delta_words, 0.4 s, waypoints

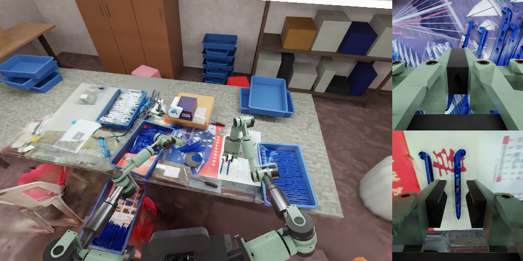R 192 1122 713, -3 100 -9, 96 0 -27, 21. L -119 1156 896, 40 77 50, 78 0 -63, 0. Camera 1181, -2 76 66, 100 3 0

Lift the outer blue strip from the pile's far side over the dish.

R right 0 open 1 L down 3 tipaway 0
